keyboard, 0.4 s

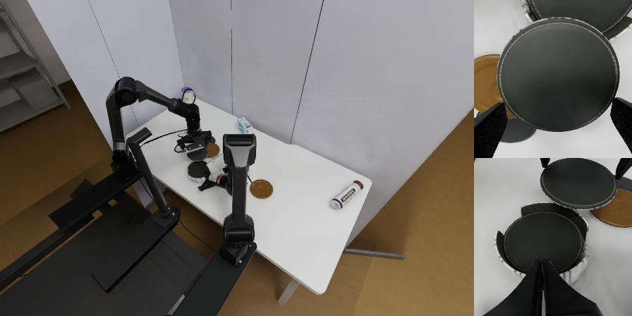R -140 842 657, -62 49 61, 70 0 71, 0. L -200 810 803, -9 99 12, -90 -3 -44, 98. Camera 890, 0 74 67, 100 0 0

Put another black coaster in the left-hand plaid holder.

L> d4 f2 s24 i2 e6 x17
